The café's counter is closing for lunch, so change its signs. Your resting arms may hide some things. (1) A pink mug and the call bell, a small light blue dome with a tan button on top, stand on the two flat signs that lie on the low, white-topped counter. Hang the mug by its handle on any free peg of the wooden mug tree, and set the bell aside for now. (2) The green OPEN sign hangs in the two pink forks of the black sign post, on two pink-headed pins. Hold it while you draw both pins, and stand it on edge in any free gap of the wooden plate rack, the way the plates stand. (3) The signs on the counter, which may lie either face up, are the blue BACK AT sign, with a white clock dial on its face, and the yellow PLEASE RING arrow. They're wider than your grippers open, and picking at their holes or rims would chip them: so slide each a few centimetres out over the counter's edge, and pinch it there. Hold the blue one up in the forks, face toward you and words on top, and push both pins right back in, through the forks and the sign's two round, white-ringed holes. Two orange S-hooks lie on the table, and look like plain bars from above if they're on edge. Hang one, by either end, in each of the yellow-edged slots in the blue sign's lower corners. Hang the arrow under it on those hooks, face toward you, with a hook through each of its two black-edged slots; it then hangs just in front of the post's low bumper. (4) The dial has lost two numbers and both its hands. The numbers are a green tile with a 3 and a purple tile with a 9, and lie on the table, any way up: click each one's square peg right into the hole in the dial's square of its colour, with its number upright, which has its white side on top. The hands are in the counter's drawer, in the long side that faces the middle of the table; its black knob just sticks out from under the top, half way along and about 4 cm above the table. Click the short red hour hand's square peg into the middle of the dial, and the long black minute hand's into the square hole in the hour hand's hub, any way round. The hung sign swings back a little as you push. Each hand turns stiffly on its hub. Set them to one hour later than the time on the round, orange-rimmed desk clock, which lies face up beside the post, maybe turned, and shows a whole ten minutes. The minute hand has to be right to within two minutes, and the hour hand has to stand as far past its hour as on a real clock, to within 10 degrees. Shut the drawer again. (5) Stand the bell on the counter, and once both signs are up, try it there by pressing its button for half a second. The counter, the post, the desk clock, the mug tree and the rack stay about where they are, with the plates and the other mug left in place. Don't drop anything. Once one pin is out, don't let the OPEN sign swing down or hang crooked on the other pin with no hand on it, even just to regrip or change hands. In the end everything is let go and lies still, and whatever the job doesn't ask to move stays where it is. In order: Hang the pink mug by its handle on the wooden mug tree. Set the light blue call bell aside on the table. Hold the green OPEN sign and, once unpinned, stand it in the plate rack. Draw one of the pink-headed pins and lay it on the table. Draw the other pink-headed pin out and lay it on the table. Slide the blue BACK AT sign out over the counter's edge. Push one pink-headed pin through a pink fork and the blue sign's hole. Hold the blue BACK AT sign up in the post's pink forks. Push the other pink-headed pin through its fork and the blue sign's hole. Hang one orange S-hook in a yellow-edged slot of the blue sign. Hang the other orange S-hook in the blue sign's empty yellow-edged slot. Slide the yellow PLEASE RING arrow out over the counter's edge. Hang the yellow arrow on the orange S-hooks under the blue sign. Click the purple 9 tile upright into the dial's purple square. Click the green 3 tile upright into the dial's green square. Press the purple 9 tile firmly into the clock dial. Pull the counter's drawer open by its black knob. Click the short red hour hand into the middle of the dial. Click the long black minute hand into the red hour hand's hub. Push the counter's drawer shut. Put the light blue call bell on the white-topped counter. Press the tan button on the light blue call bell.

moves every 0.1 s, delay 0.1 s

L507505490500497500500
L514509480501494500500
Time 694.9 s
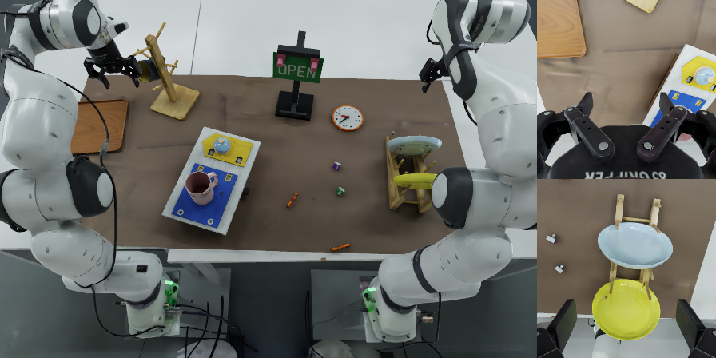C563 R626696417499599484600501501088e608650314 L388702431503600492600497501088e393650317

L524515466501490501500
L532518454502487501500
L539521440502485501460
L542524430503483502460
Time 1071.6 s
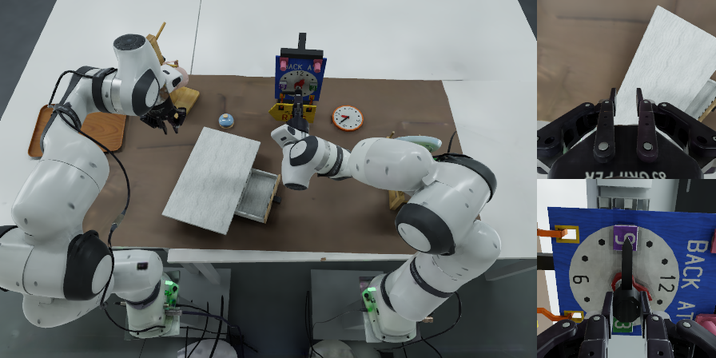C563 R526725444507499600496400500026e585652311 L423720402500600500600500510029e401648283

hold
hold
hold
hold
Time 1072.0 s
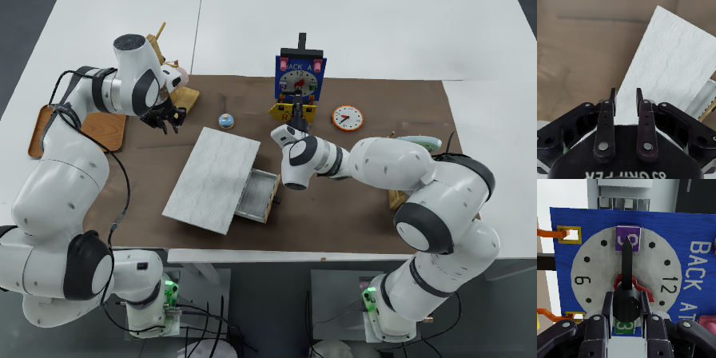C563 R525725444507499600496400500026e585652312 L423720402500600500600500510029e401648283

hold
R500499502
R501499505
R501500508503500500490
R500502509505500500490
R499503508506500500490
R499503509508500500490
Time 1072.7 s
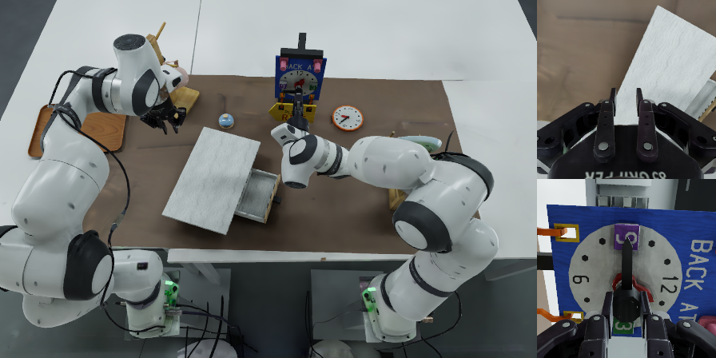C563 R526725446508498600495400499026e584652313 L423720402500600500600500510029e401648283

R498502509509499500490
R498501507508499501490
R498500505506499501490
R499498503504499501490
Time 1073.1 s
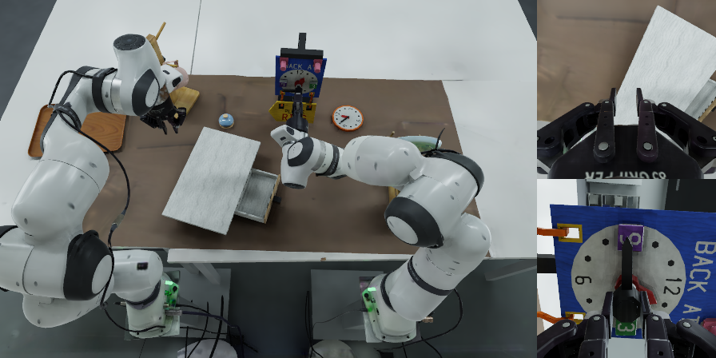C563 R526727448508492599494400492026e582654316 L423720402500600500600500510029e401648283

R499498501503499501490
R499498500503499501490
R499498500503499501490
hold
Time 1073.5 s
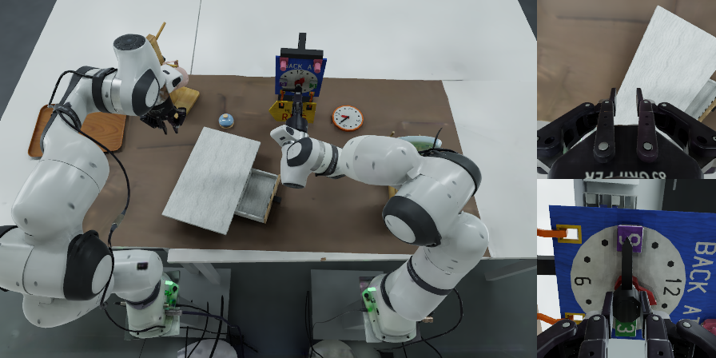C563 R526726448508491599495401491026e581654316 L423720402500600500600500510029e401648283

hold
hold
R500499501
R501498503
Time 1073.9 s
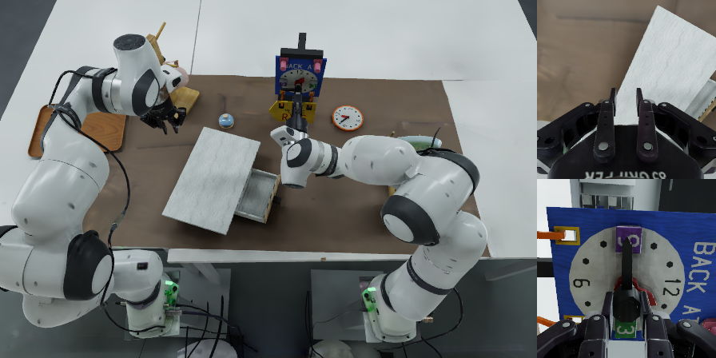C563 R526726449508489599495401490026e580655317 L423720402500600500600500510029e401648283

R501498506
R501498509
R500498509
R500498508
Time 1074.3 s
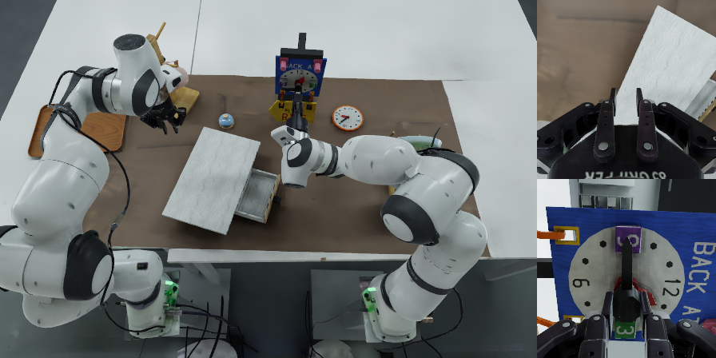C563 R526726450507489599495401489026e580655317 L423720402500600500600500510029e401648283

R500499507
R500499505
R500499504
R500499503
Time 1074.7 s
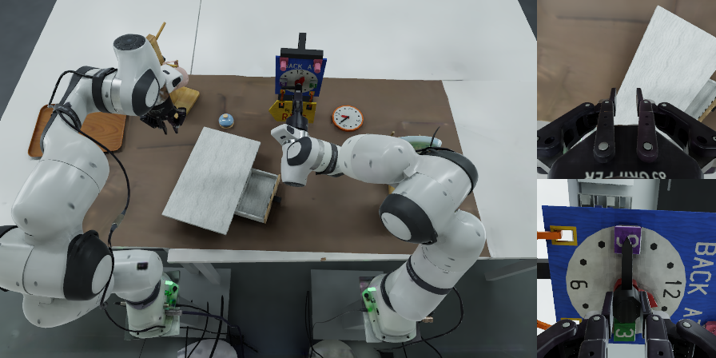C563 R526726451508488599495401489026e580655318 L423720402500600500600500510029e401648283

R500499502
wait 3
R500499498498500500490
R500499495495500500490
R500498492494500500490
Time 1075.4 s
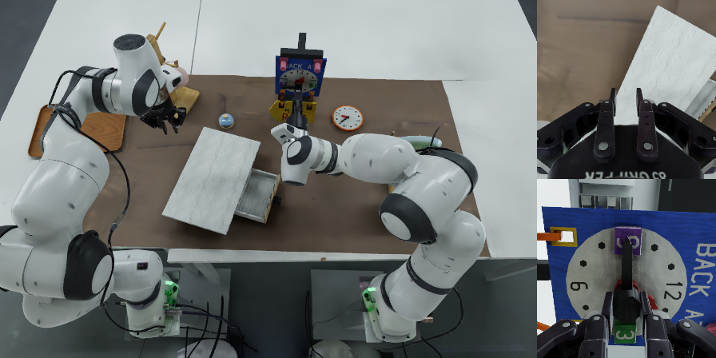C563 R526726451507489599495401489026e580655317 L423720402500600500600500510029e401648283

R501498490492500500490
R502497488491501500490
R501498488493500506490
R501498489495500511490
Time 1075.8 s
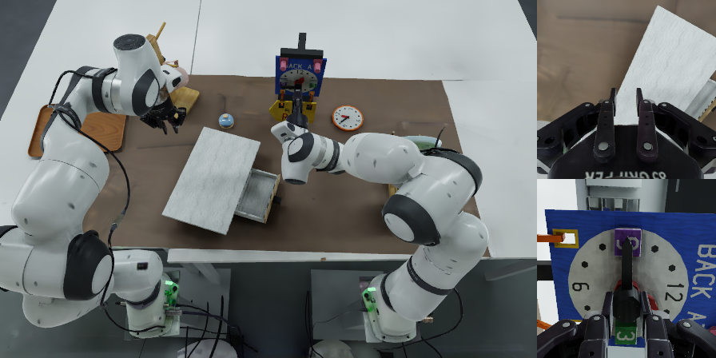C563 R526726451507495600498400495026e581654316 L423720402500600500600500510029e401648283

R502498489497500518490
R502499490498500522490
R502499490499500525490
R502499490499500526490
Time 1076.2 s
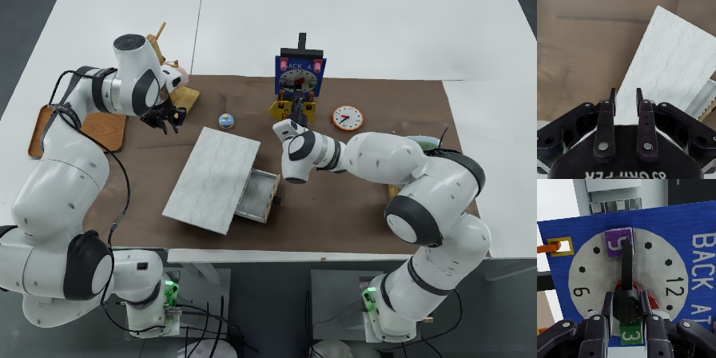C563 R525726451506496600516401495026e582654316 L423720402500600500600500510029e401648283

R502499490499500526490
R501500490499500526490
R501500490499500526490
R501500490499500526490
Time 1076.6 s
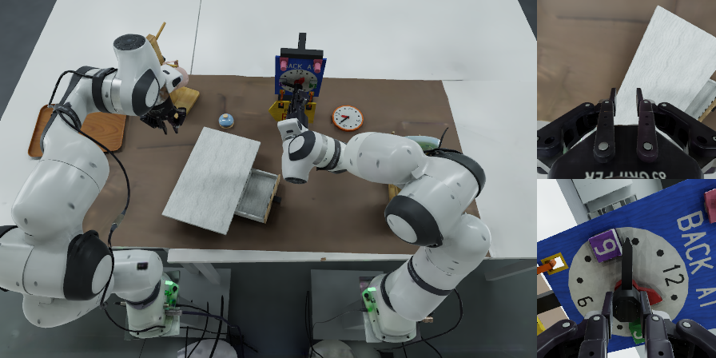C563 R525726451506496600541409494026e582654316 L423720402500600500600500510029e401648283

R501500490499500524490
R501500490499500522490
R502500490499501515490
R502500490498501509490
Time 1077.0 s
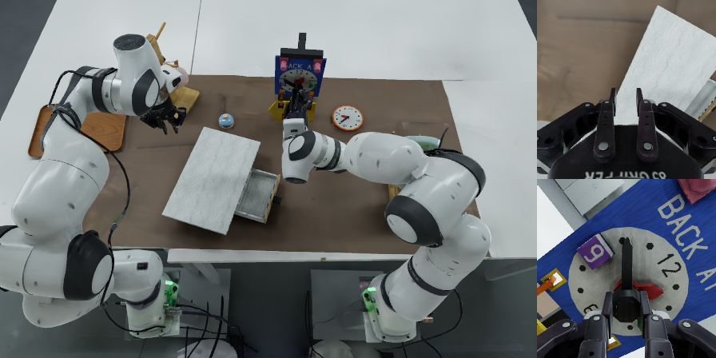C563 R525726451506496600560420493026e582654316 L423720402500600500600500510029e401648283

R502500490498501505490
R502500490498501503490
R502500490498501497490
R502500490497501491490
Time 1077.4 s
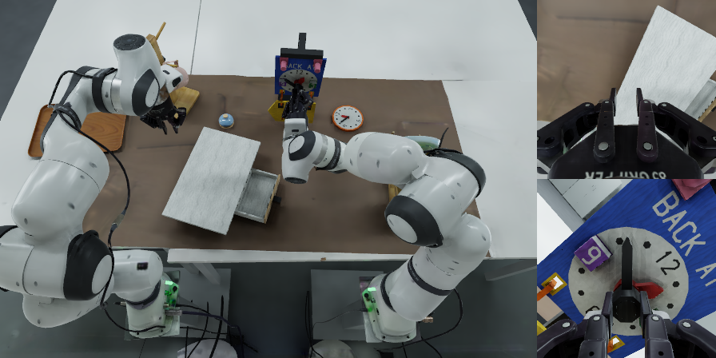C563 R525726451507496600561421493026e582654316 L423720402500600500600500510029e401648283

R501500490497501487490
R501500490497501484490
R502500490498501488490
R502500490498501492490
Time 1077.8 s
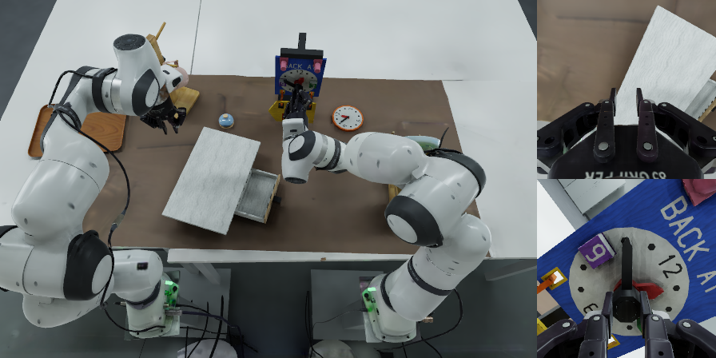C563 R525726451506496600553415493026e582654316 L423720402500600500600500510029e401648283

R502499490498501496490
R502499490498501497490
R502499490498501497490
R502499490498501498490
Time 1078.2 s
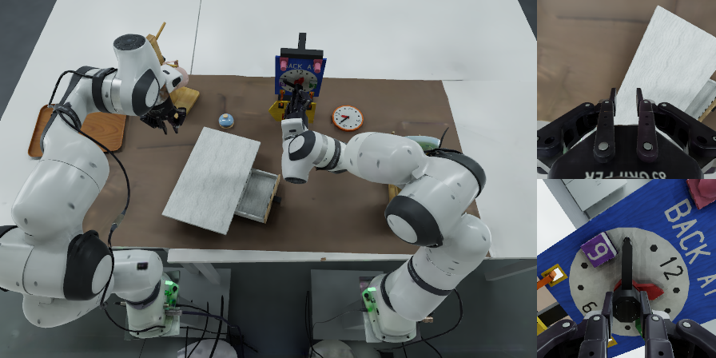C563 R525726450506496600550414494026e582654315 L423720402500600500600500510029e401648283

R502499491
R502499492
R503499495
R503500498
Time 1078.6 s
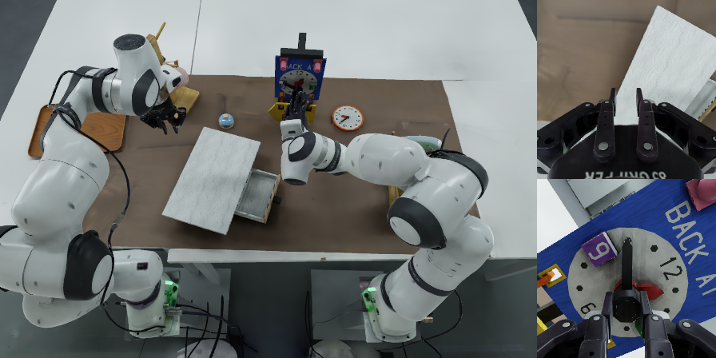C563 R525726448507498600549413495026e583653314 L423720402500600500600500510029e401648283

R502500500
hold
hold
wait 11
R499500501500500500520
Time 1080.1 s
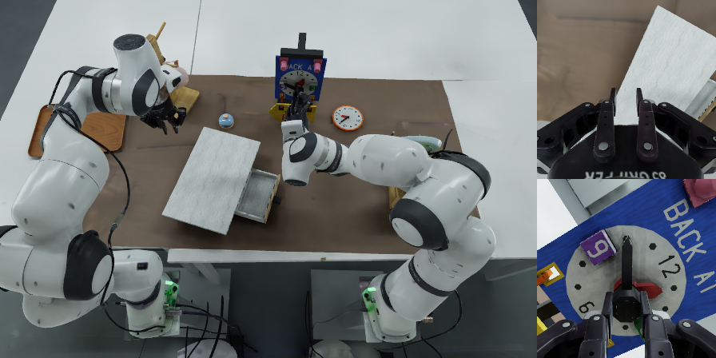C563 R526726448507498600549413495026e584653314 L423720402500600500600500510029e401648283

R499500501500500500520
R499500501500500500520
R499500501500500500514
R498501500
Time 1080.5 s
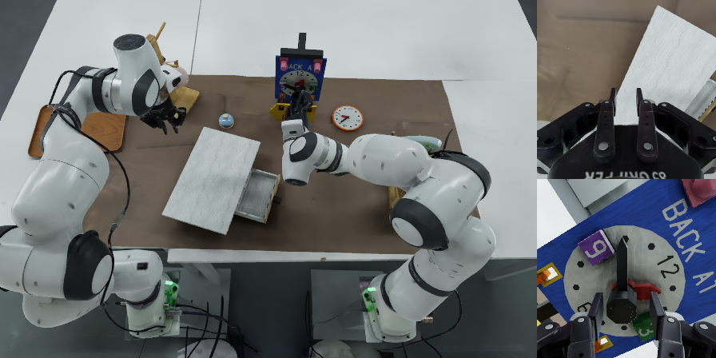C563 R526725448507498600549413495045e584653314 L423720402500600500600500510029e401648283

R498502499
R498502499
R499502500
R499502500
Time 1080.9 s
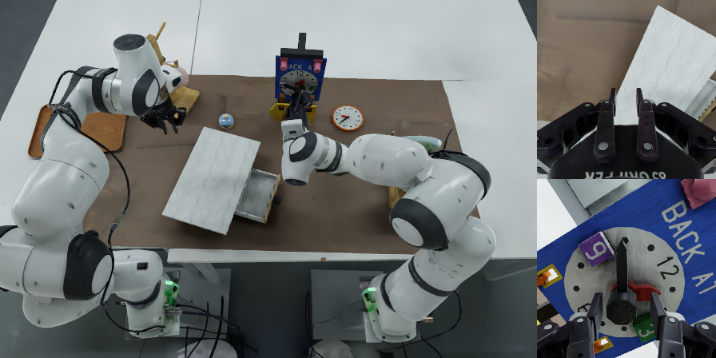C563 R526725448507498600549413495046e584653314 L423720402500600500600500510029e401648283

R500502500
R500502500
R499502490
R499502479
R499502469
R500499462
R507497460498504501500
R514495462495508502500
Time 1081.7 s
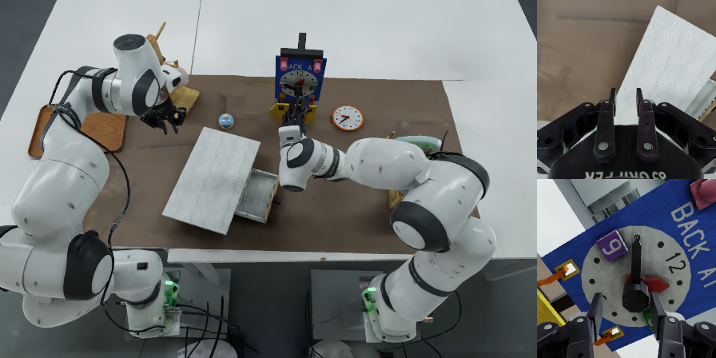C563 R524729441508500600549413496046e584652312 L423720402500600500600500510029e401648283

R522495466490513505500
R526495469486516506500
R531499469481520509500
R532502468477523512500
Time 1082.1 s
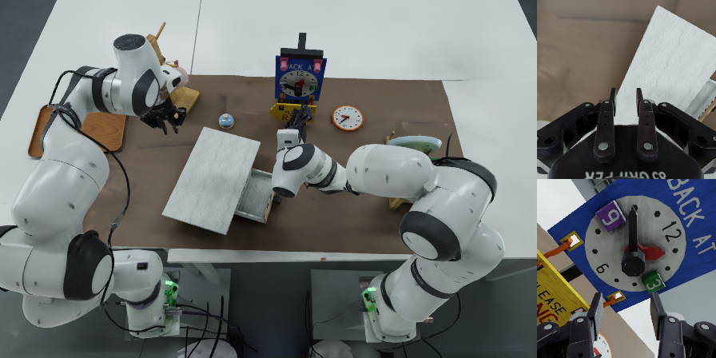C563 R530731433526516595554416499046e587650307 L423720402500600500600500510029e401648283

R527502471478521513500
R521501475480519513500
R517502479483517512500
R517504481484516511500
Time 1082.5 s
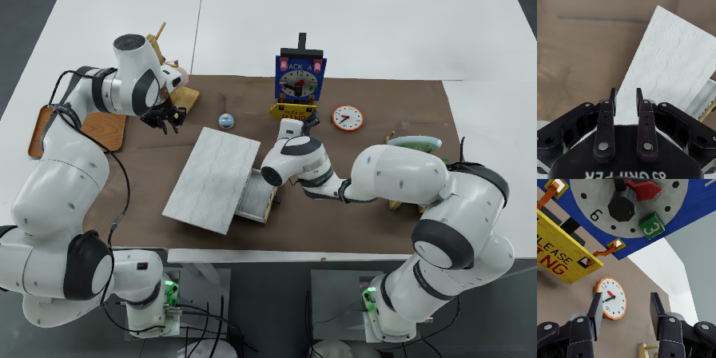C563 R537734424543542580566425504046e590649304 L423720402500600500600500510029e401648283

R517504482485516511500
R519504483485517511500
R519503482485518511460
R520502482484518511460
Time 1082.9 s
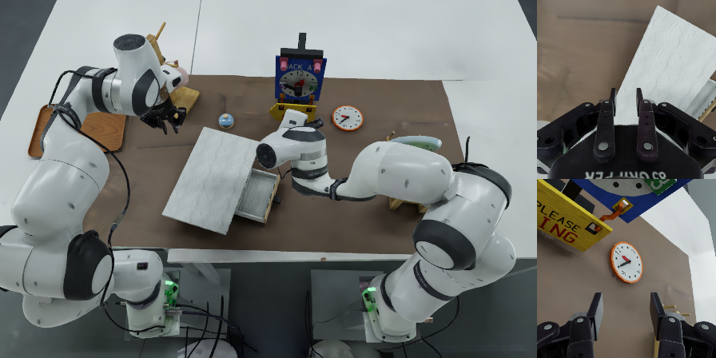C563 R540737419548558565574433505046e590649304 L423720402500600500600500510029e401648283

R519504480483520513460
R519506478482521515470
R519509475481524518486
R518511473479526519495
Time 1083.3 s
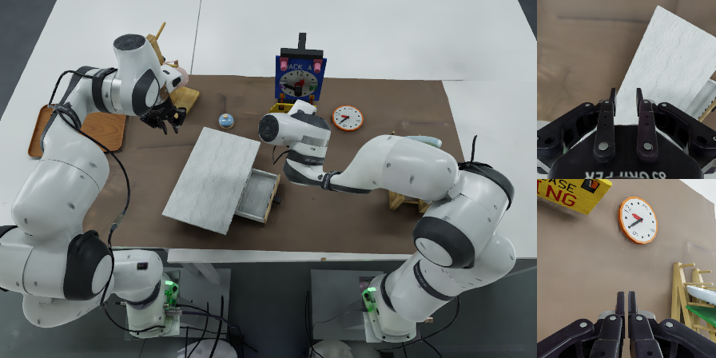C563 R543741412549577542584446500003e591649305 L423720402500600500600500510029e401648283

R516513470479529521500
R514514468479530523500
R510516467480531524500
R508517465480532524500
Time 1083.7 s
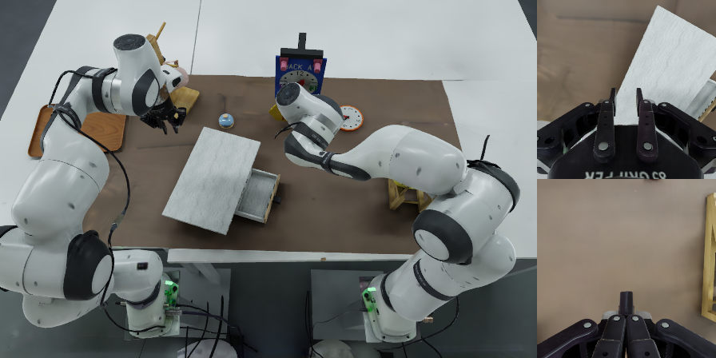C563 R545747403535593509593467483001e593649306 L423720402500600500600500510029e401648283

R505518463481533525500
R504520460482534525500
R501522458484536525500
R498524457487537524500
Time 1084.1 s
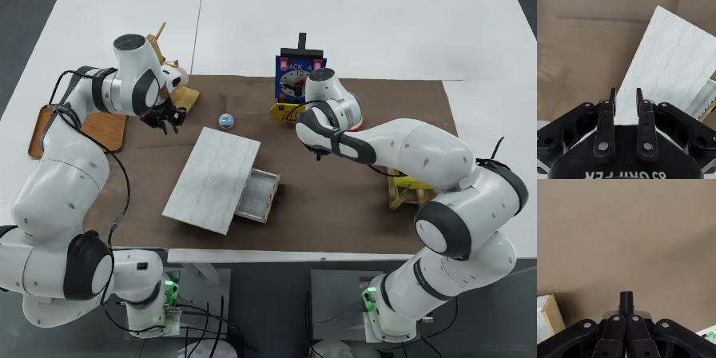C563 R542754392502598479588489454001e596648306 L423720402500600500600500510029e401648283

R495524456489538522500
R493523456490537521500
R491521456491536519500
R490520457491536518500
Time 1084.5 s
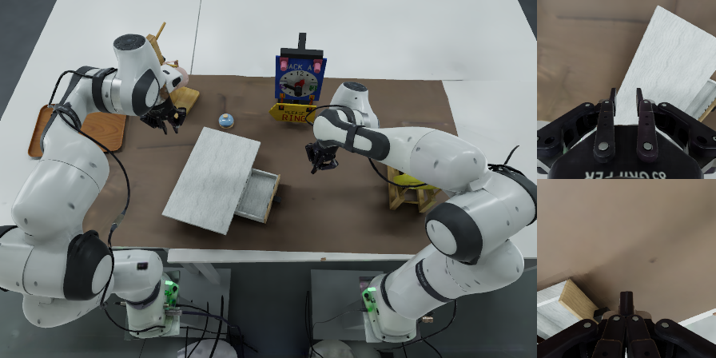C563 R538761384473592473571500429001e600648303 L423720402500600500600500510029e401648283

R489520457491536517500
R487521457492535516500e522497468
R483522456492536515500e519498470
R480523455493535514500
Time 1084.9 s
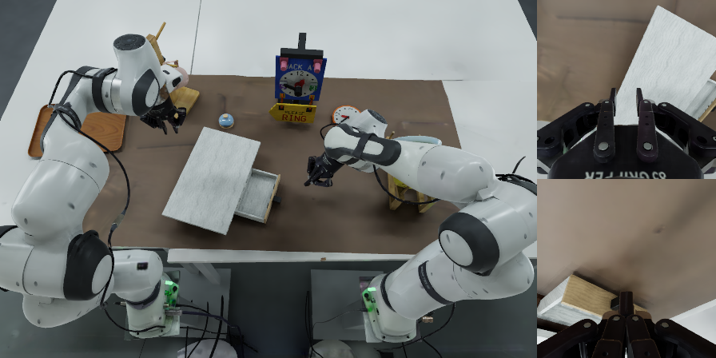C563 R531768376446582480540504408001e604647298 L423720402500600500600500510029e401648283

R484521460494531511500
R487517464495526509500
R485513474496518506500
R482510482498513505500
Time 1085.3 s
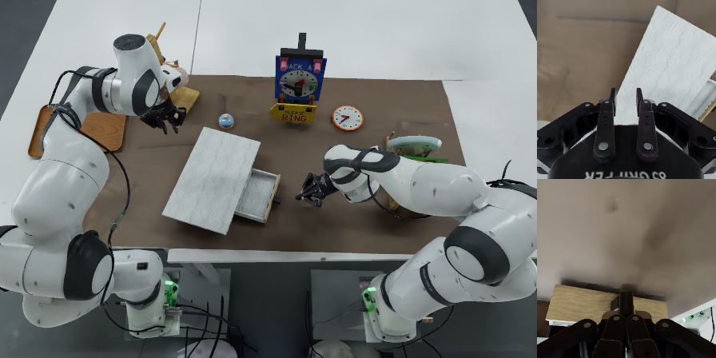C563 R524776367432574495508501400001e604646295 L423720402500600500600500510029e401648283

R478508492499507503500
R476511498499503501500
R483512501
R489512503
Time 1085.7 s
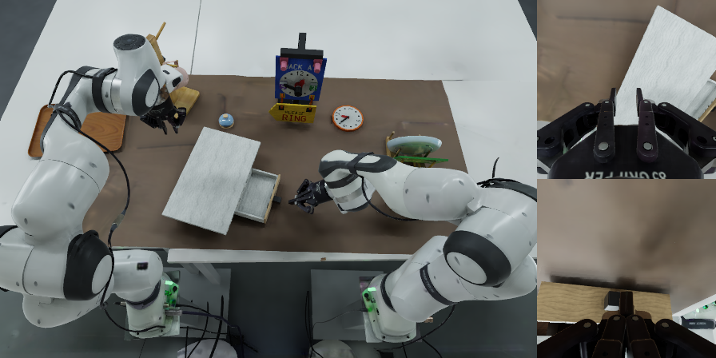C563 R517777364428570500500500400001e602647296 L423720402500600500600500510029e401648283

R495511502
R498508501
R498506499
R499505499
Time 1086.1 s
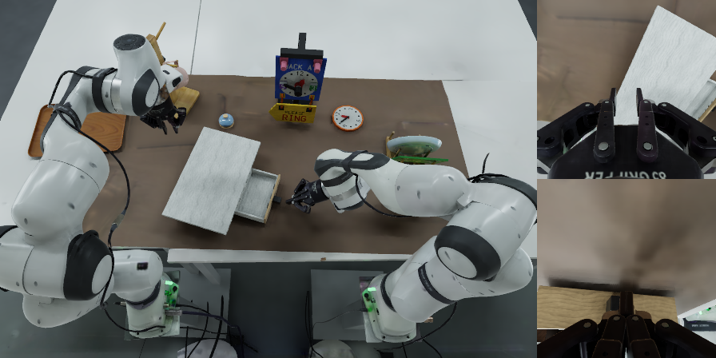C563 R516778365429570500499499400001e599647298 L423720402500600500600500510029e401648283

R499504499
R500504499
R500502501
hold
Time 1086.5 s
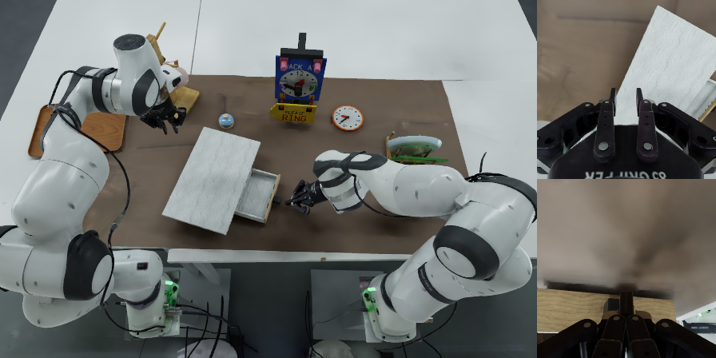C563 R515779364430571500500499400001e599647299 L423720402500600500600500510029e401648283

hold
hold
hold
hold
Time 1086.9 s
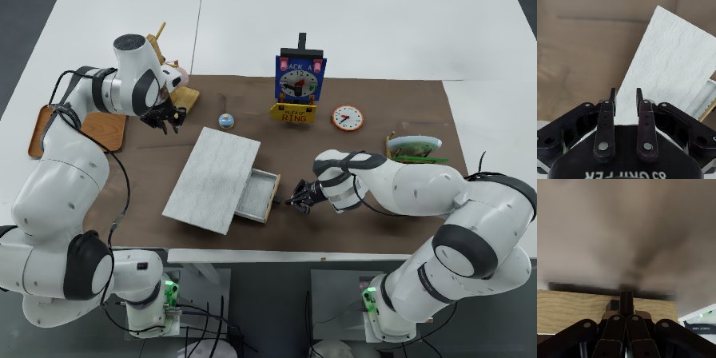C563 R515780365430571500499500400001e598647299 L423720402500600500600500510029e401648283

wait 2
R494500500
R487500502
R477500505
R470501508
R464503511
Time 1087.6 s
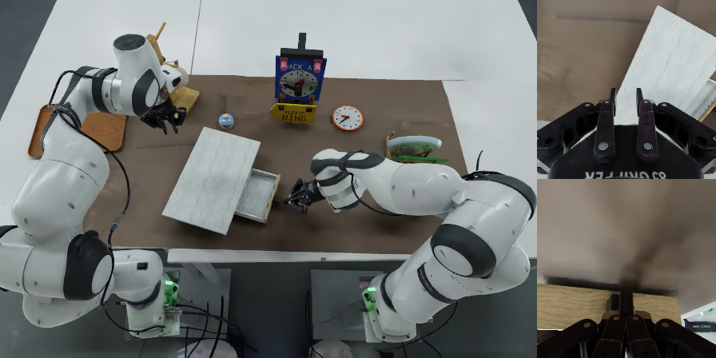C563 R512779365429570500500500400001e597647300 L423720402500600500600500510029e401648283

R461504512
R458505513
R457505513499502498500
R457505513499503498500
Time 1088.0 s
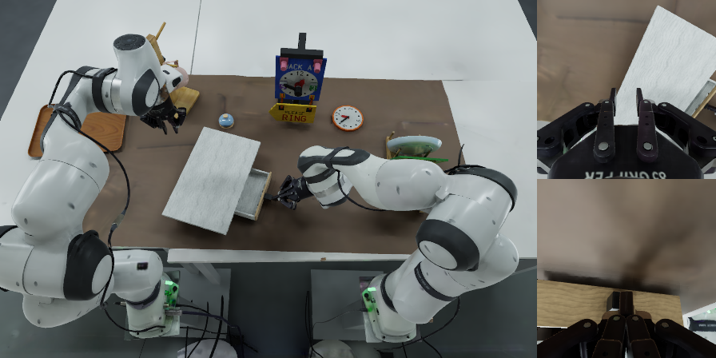C563 R501778369429570500501501400001e590649304 L423720402500600500600500510029e401648283

R460504512498503498500
R468504509498502499500
R473503508498502499500
R477502507
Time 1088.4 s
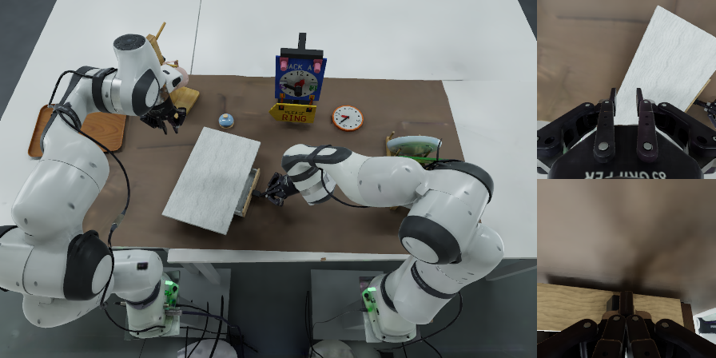C563 R492779372429571500501501400001e584651308 L423720402500600500600500510029e401648283

R480500506498502499500
R483499504
R486499504
R487499503
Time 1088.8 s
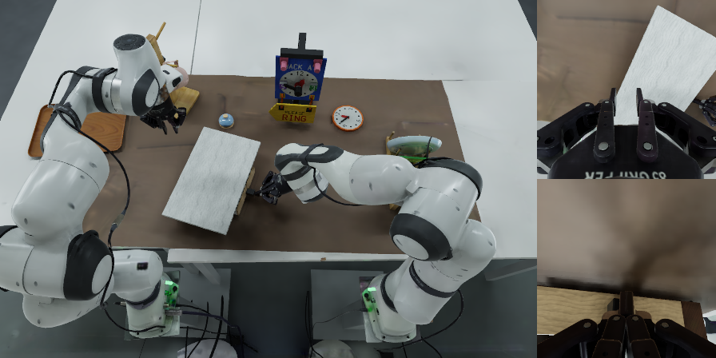C563 R487780374429571500501501400001e581652310 L423720402500600500600500510029e401648283

R489499503
R488500503
R487500503
R488500503
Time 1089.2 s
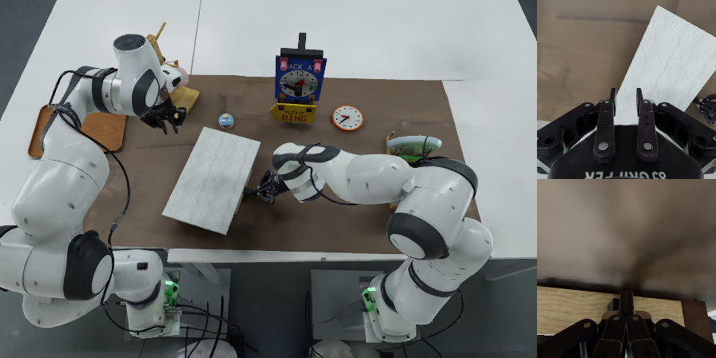C563 R485780374429571500501501400001e579653310 L423720402500600500600500510029e401648283

R491500502
R493500501
R495499501
R496499500
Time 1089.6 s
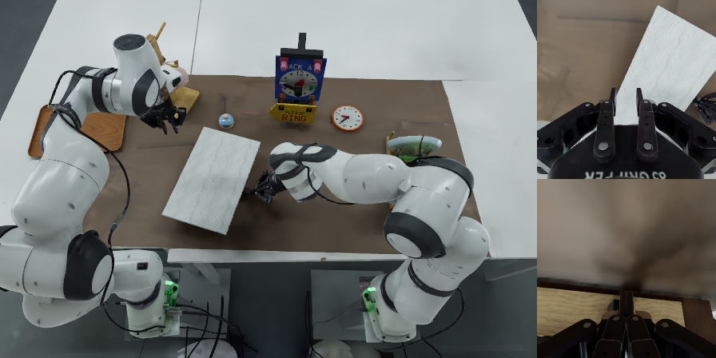C563 R483780375429571500501501400001e578654311 L423720402500600500600500510029e401648283

R496499500
R497499500
R498499500
R498499500
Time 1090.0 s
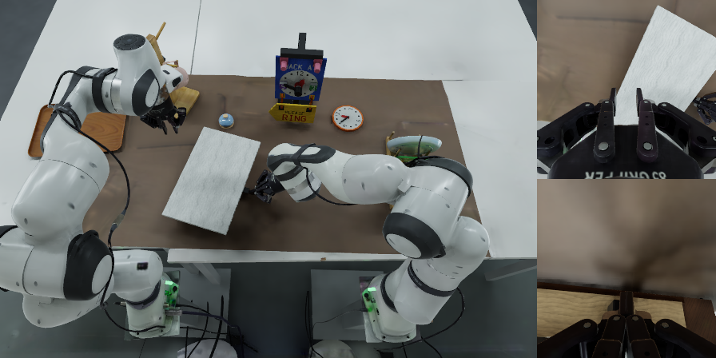C563 R483780375430572501499500400001e578654311 L423720402500600500600500510029e401648283

R498498500
R498498500
R509492499 L505507509500502500500
R520486497 L509515517500504500500
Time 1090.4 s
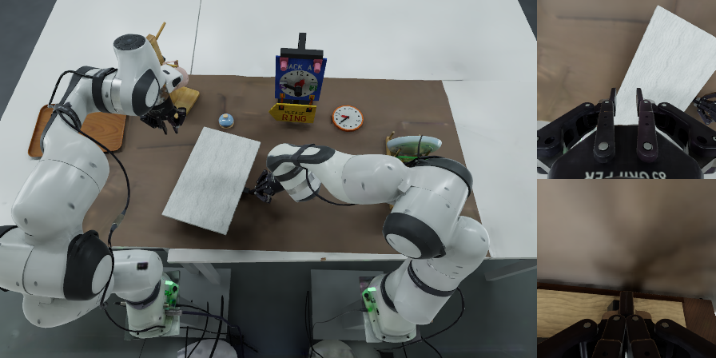C563 R483780375431572500499500400001e578654311 L424720402500600500600500510029e401648284

R535477495 L515524528500507500500
R548469492 L518531536500509500500
R559463488 L522538545499512500540
R564460483499500503500 L525542552499514501540
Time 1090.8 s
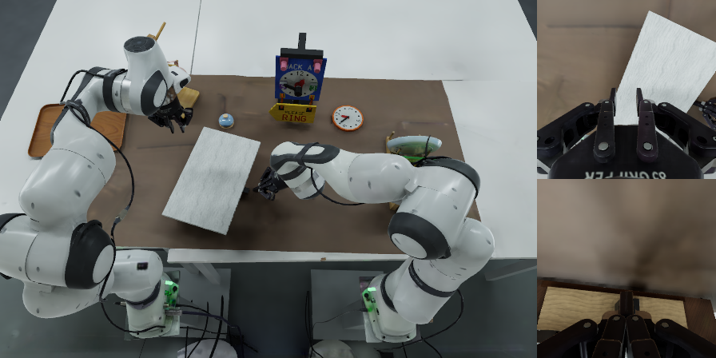C563 R488777377432573501499501400001e582652309 L428726408501600500600499504029e401647291

R561462480499500503500 L526544557500515502540
R556467478498500503500 L527545560500515502540
R541477479498500503500 L528546560500515502532
R528486481498499503500 L528545560500516502520
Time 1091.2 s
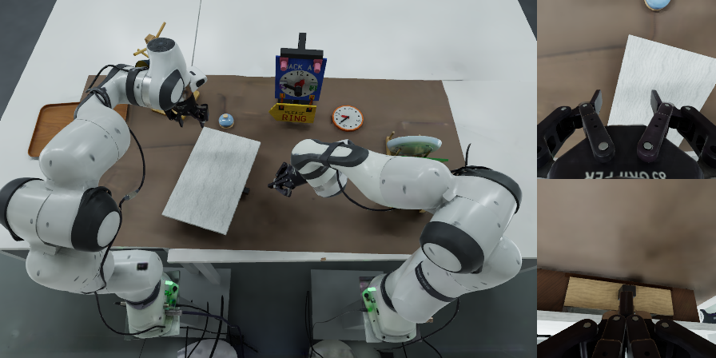C563 R501768376431573502499501400001e594648302 L436740422502600499600498492074e401648309

R519493483498499502500 L529545560501516502508
R515497486 L529545561501516502500
R513497488 L529545561501516502500
R512497488 L529545561501516502500
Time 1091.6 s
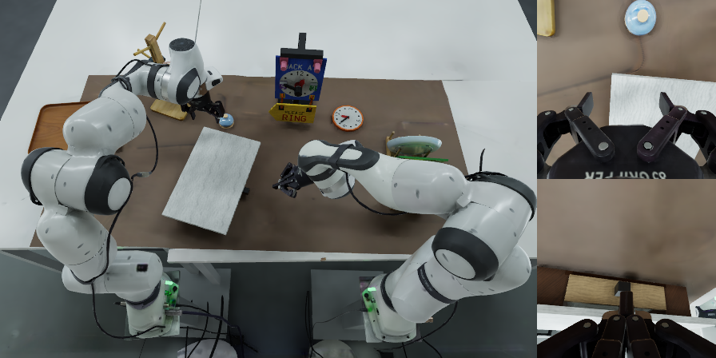C563 R504766374431572502499501400001e598647298 L445754436502600499597498478088e402655329

R511496490 L527541557502514503500
R509494492 L525537553502513503500
R505494495 L522531546502511503500
R501496497 L518526541502510503500
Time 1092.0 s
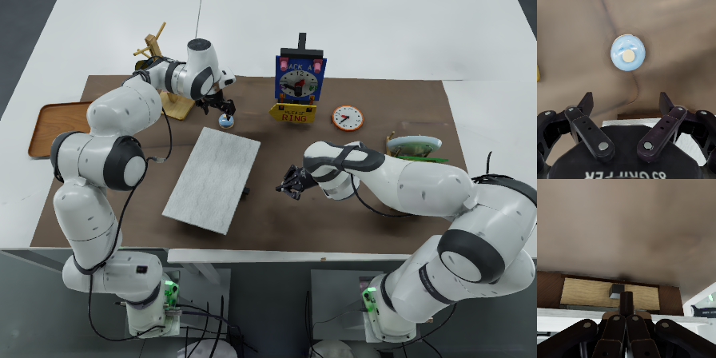C563 R507766372430571500499499400001e601647297 L454768451502600498594497465088e404666346

L511515529502508503500
R498502501 L504507519502506503500
R498503502 L500501511502504504500
R497503502 L497497507502503505500
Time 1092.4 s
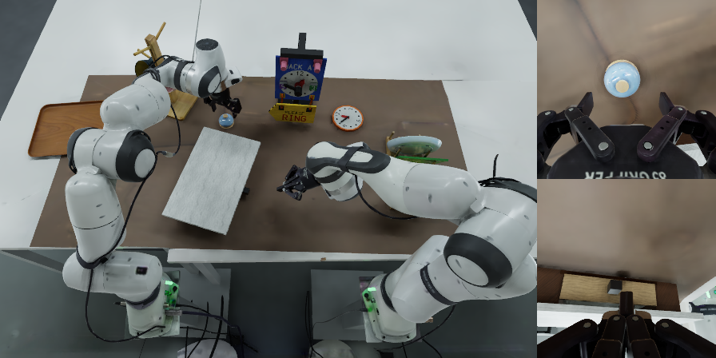C563 R507765371430571500499500400001e602646295 L457772457504600498592496461088e406672353

R497503502 L497496505501503505500
R497503502 L497498503501503505500
R498503502 L498499503501502504500
R498503502 L499501502
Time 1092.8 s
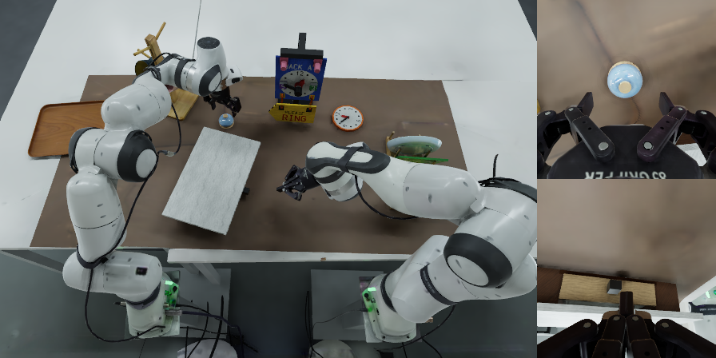C563 R507765371430571500499500400001e602646295 L457771458501600499591499459088e406673353

R498503503 L499502501
R498503503 L499502501
R499503503
R499503503
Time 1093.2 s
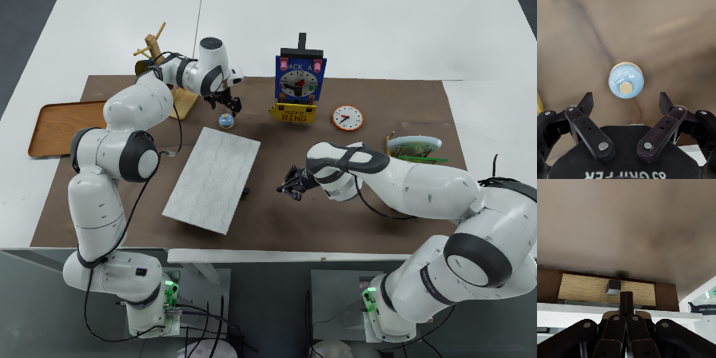C563 R507765371430571500500499400001e602646295 L457772459499600500591501458088e407673353

R499502503
R499501502
hold
hold
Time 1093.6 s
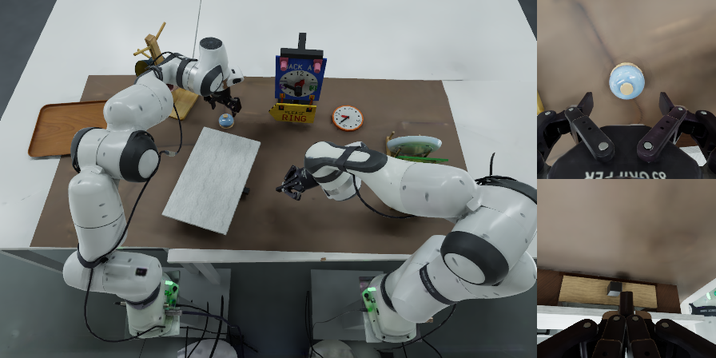C563 R507765371430571500499499400001e601647296 L456772459499600500591500458088e407673354

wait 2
L500511499
L500523499
L500530499
L500533499
